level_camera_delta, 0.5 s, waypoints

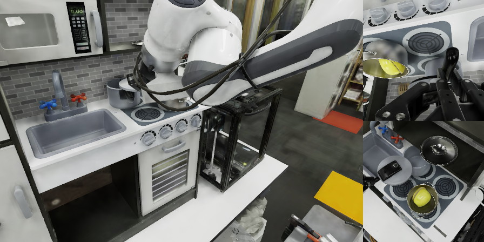R -88 248 608, -27 74 61, -91 0 -41, 14. Camera 377, 2 49 87, 100 -4 0

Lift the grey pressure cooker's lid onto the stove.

R567505445501500500486
